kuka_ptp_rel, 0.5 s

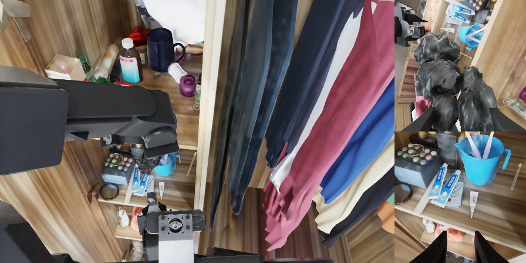R joints -18 0 79 -101 22 -69 72, 335 79 145, 87 13 -48, 15 -99 1, 25. L joints -12 -175 42 118 -49 7 47, 315 43 492, 41 7 -91, 88 23 41, 41. Camera -85 -9 977, 66 -6 -75, -5 -100 3

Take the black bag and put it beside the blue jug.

R: GRIP(26.6)
L: PTP_REL {A1 -0.09, A2 0.02, A3 0.05, A4 -0.09, A5 0.15, A6 0.07, A7 0.22}
L: GRIP(0.0)
